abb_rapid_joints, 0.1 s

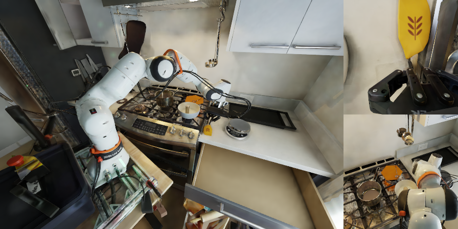R joints -7 54 -16 -77 22 121 -57, 664 -206 16, -9 13 -99, -43 89 16, 14. Camera -74 -518 648, 58 57 -59, 69 -73 -2
MoveAbsJ [-7.1,54.4,-15.6,-77.0,22.1,121.4,-57.0], vmax, fine, tool0;
g_MoveTo 14.4;

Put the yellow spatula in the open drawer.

MoveAbsJ [-7.8,50.6,-16.2,-78.3,21.1,118.9,-57.3], vmax, fine, tool0;
g_MoveTo 0.0;
